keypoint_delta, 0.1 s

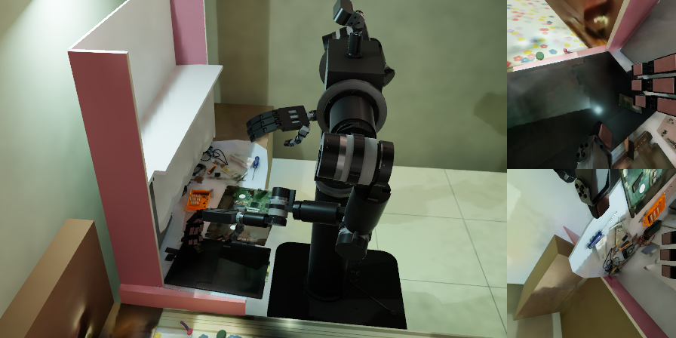R 121 1184 1976, -40 67 -62, -88 -9 46, 117, tips -36 86 166, 67 209 226, 63 236 201, 63 256 169. L -141 1300 1391, -7 81 58, 94 -14 30, 88, tips -29 -95 161, 6 -186 191, -4 -212 168, -4 -230 138. Camera 1361, 0 56 83, 100 0 0

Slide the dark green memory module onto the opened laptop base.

R500500500496500502504500498t501501499i500500500m500500500r500500500 L506504500490501500503503493t500500500i501500500m501499500r501500500
